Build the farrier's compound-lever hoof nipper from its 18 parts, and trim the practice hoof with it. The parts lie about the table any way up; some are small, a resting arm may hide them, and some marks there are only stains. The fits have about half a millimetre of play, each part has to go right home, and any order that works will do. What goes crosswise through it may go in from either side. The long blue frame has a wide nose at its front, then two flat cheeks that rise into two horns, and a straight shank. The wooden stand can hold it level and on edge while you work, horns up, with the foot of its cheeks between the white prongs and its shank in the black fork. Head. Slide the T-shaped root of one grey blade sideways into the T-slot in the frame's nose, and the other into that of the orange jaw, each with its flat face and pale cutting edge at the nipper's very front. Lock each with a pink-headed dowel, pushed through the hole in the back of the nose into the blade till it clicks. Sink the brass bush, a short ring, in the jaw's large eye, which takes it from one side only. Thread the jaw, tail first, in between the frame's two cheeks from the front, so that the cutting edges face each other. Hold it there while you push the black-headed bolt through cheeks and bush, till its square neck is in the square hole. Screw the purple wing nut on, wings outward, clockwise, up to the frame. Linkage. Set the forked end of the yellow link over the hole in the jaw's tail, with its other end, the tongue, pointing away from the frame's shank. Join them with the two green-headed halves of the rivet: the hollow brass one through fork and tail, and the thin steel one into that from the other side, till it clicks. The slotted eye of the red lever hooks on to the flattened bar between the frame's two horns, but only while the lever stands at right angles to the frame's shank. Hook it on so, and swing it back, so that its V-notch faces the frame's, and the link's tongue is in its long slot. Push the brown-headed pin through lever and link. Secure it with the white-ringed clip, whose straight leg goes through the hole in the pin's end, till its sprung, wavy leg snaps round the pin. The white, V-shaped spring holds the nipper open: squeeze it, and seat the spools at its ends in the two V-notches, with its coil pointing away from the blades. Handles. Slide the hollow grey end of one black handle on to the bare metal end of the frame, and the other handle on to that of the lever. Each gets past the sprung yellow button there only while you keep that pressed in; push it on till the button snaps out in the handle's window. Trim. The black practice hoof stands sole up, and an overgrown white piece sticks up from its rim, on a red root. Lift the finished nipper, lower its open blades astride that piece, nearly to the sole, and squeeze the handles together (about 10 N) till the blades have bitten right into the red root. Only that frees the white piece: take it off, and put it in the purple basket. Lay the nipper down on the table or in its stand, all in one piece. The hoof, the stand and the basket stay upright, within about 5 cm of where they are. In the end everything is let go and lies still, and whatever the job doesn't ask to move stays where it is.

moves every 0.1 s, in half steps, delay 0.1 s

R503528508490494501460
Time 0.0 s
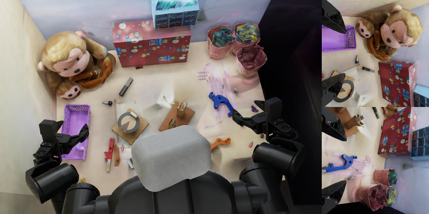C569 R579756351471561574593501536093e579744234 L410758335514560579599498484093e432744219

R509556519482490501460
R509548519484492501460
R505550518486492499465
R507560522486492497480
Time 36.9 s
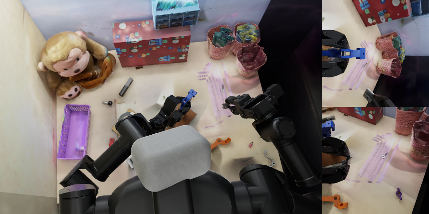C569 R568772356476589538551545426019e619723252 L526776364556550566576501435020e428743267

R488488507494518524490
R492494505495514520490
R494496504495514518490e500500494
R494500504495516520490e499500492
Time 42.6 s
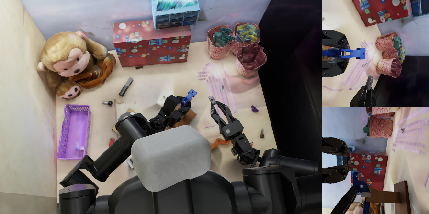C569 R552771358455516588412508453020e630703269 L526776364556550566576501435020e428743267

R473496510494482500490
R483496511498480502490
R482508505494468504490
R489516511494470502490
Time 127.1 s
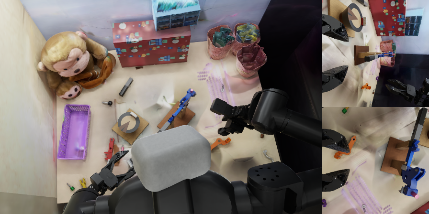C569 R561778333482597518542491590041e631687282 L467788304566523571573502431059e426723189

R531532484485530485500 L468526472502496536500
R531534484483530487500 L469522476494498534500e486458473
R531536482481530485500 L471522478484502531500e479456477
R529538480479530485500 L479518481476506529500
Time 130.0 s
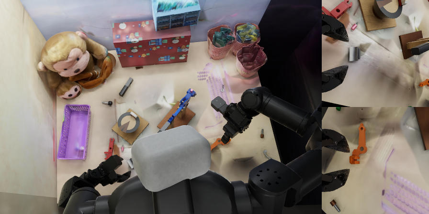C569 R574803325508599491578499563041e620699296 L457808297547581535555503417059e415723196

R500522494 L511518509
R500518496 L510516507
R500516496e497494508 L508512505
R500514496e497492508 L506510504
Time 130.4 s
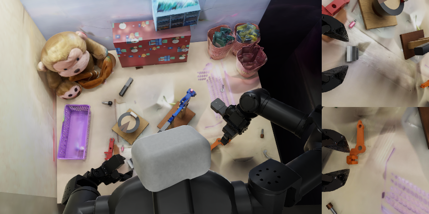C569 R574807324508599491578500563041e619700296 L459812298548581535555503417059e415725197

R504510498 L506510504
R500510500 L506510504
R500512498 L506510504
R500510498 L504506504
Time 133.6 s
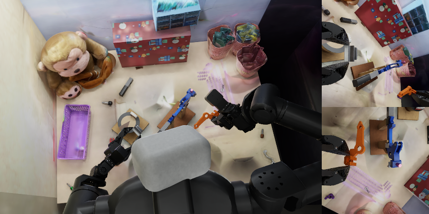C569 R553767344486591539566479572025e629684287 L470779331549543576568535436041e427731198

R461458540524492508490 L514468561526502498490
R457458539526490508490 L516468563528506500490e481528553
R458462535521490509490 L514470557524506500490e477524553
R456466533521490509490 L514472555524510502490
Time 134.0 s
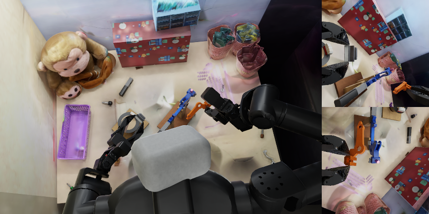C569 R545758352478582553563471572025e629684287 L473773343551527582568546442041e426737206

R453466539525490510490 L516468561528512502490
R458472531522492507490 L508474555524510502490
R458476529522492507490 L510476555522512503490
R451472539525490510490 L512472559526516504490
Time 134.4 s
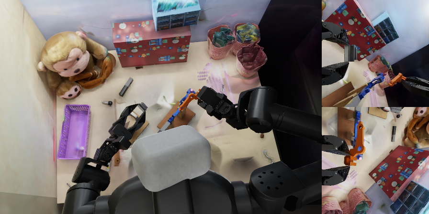C569 R537752361470570564561462570025e629685288 L476768354557514581563556446041e423741218

R460482525519490509490 L509472551522514503490
R460486525521490509490e496528496 L507476551520516507490
R454484535527488510490e492536499 L512472559524522508490
R464490524517492509490 L505476546518516507490
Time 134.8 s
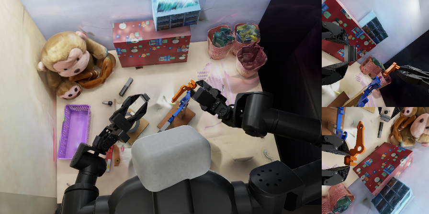C569 R528746368461556573558453567025e628689288 L479763364566503575555566449042e420744232

R470496524518494507490 L499492522538506537490
R460490535527490510490 L502498502564502568490
R454500535529486512490 L498496500573502577490
R460510531529488512490 L496486502575502577490
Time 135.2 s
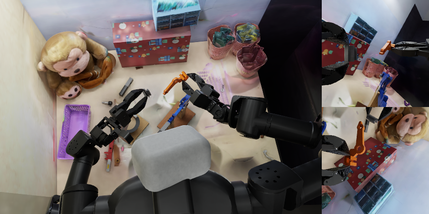C569 R520742375451538579557446561025e626695289 L480762368569502572524593474042e416743242

R470520524529488512490 L498488502575502577490
R475526518531488512490 L498486502575502577490
R491528509516494505490 L504492496575502577490
R500520500 L506492494575502577490e493496488
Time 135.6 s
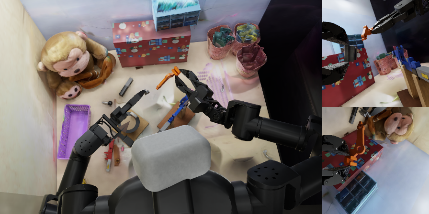C569 R513744381442516580557438554025e622702289 L478761369568502573467590528041e412741242

L515482517551514549490
L519470545527526522490
L508462569521528519490
L508466567517526521490
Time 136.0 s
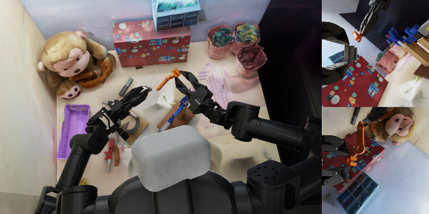C569 R513746381442516580557438554025e622704289 L481758373576501565449562560041e410739250

L510468563512524525490
L512468561512524527490
L512466559510522531490
L512468557508518533490
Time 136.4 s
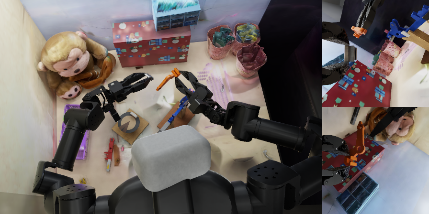C569 R513746381442516580557438554025e622704289 L484754385586511550451547573042e409733270

L515466553506514534490
L515470549504510536490
L519468543504506538490
L519470541504504538490
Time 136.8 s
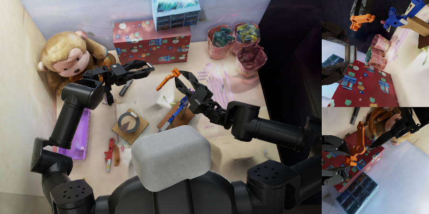C569 R513746381442516580557438554025e622704289 L486750395584532543447532579042e409723286

L526468534506500536490
L528468530506496536490
L543470513506494536490
L554466503506492536490
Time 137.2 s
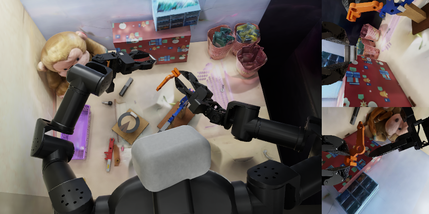C569 R513746381442516580557438554025e622704289 L489747402571554546438515577042e412715296

L559472480505496520490
L552478469
L534494468e500508494
L526496474e498504496
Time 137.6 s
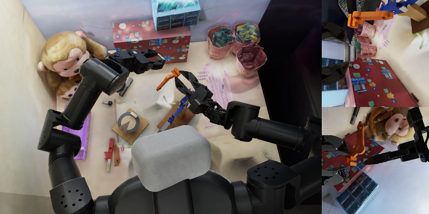C569 R513746381442516580557438554025e622703289 L499743398562561549434506575042e417714300

L519494481
L515496483
L515496487
L513494489
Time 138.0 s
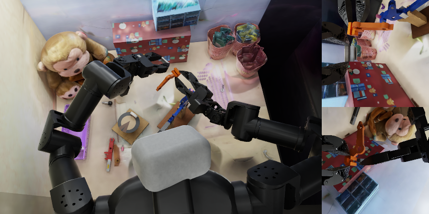C569 R513746381442516580557438554025e622703289 L502743395562561550434505575042e417715299

L511494491
L509494491
L509496491
L509496491
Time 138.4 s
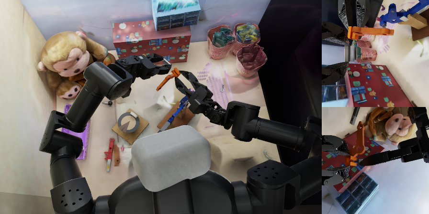C569 R513746381442516580557438554025e622703289 L504742393562561549434505575042e418716299

L509496491
L506496494
L502496498
L502496500
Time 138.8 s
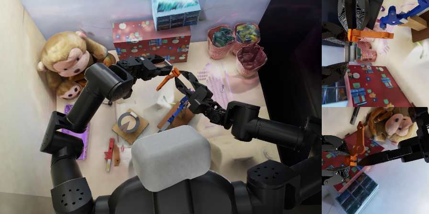C569 R513746381442516580557438554025e622703289 L505742392562561549435505575042e418716299

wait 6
L502490496509510509490
L506480494517518515490
L504484494513512511490
L505496492504504504490
L505504492
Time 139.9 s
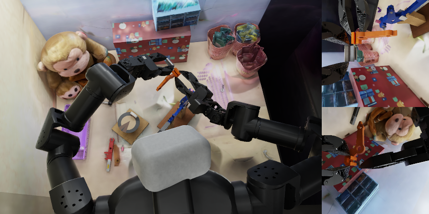C569 R513746381442516580557438554025e622703289 L507739391562561549441496580042e416713300

L502504494
L502504496
hold
hold
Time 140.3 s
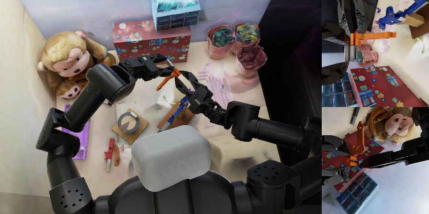C569 R513746381442516580557438554025e622703289 L507739390562561549441495580042e416713300

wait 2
L502502498
L502504498500504500490
L502504498
L496504502
L494502504
L494500504
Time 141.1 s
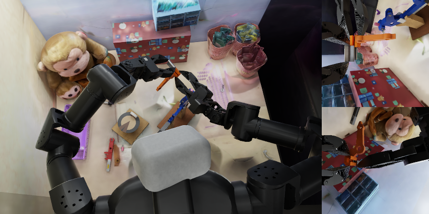C569 R513746381442516580557438554025e622703289 L508740389563561548443496582042e416713300

L496500504
L496500502
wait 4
L502500498498498502507
L504500496
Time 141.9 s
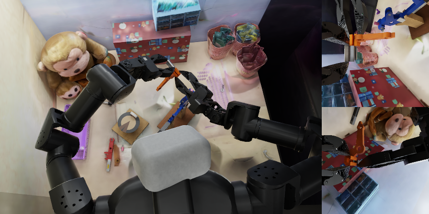C569 R513746381442516580557438554025e622703289 L507740389562562548442496581042e416713300

L508496497
hold
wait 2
L502498498
L504498496498502500500
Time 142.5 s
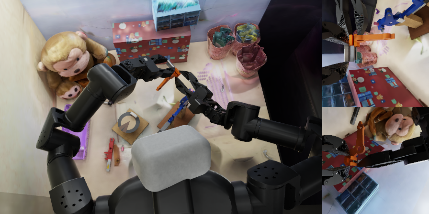C569 R513746381442516580557438554025e622703289 L508740389562562548442496581042e417713300

L504500496
hold
hold
hold
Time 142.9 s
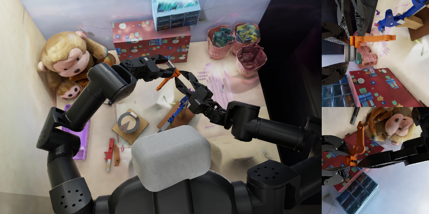C569 R513746381442516580557438554025e622703289 L508740388563562547442496582042e417713300

L500502498
L500502496
L500502496
hold
hold
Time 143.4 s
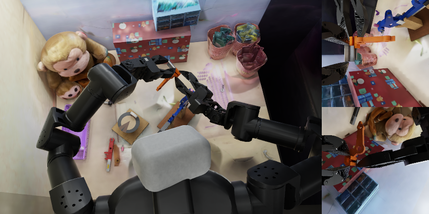C569 R513746381442516580557438554025e622703289 L508740388562562547442496582042e417713300

hold
L502502494
L507502492
L505502492
L502500494
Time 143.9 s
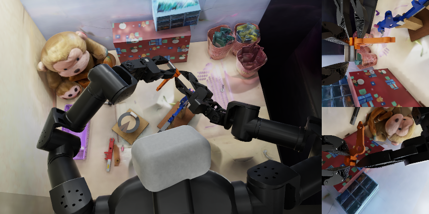C569 R513746380442516580557438554025e622704289 L509740387562562547442496582042e417713300

hold
hold
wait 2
L504502496500500500490
L507502492
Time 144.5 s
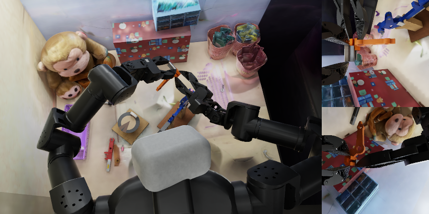C569 R513746380442516580557438554025e622704289 L509740387562562547442496582042e417714300

L507502490
L507502490
L507502490
L507502490
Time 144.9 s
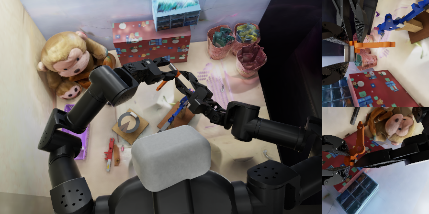C569 R513746380442516580557438554025e622704289 L510740385562562547442496581042e418715300

L507500490
L509500491
L509502491
L507502490e494496500
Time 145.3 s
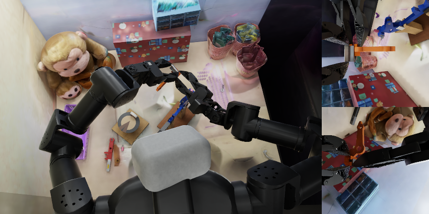C569 R513746380442516580557438554025e622704289 L512740384562562547442496581042e418715299

L507500490e492496499
L503500492
L500498496
hold
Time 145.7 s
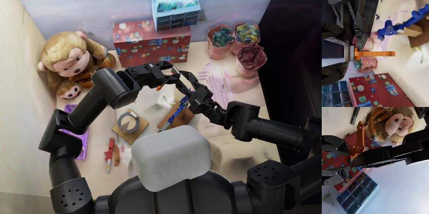C569 R513746380442516580557438554025e622704289 L513740382563562547442496582042e418715299

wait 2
L498500504
L496500506
L496500504
L498500504
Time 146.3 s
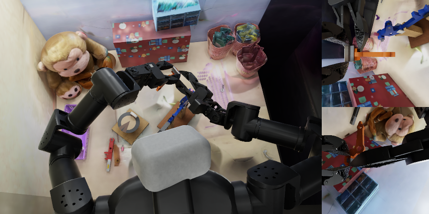C569 R513746380442516580557438554025e622704289 L513740382563562547443497582042e418715299

L498500504
L498500504
L498500504
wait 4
L498500502
hold
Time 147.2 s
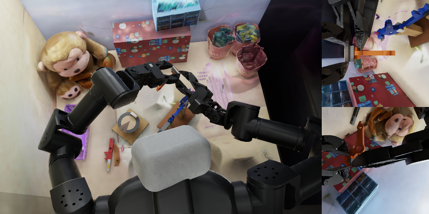C569 R513746380442516580557438554025e622704289 L513740382563562547442496582042e418715299

hold
hold
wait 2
L498500502500500500514
L498500502500500500514
